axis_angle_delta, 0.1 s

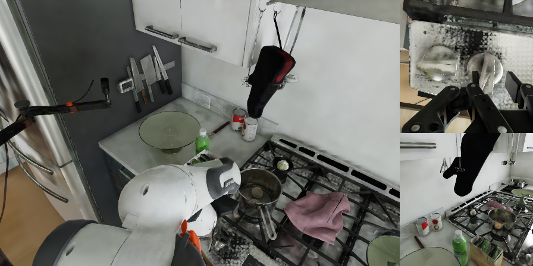R 261 52 69, 38 2 -92, 17 -98 5, 38. Camera -117 -214 892, 56 53 -63, 70 -72 2

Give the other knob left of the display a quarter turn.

position: 0.5 0.0 -1.5; rotation: 0.33 0.48 -0.81 4.9; gripper: 3.8
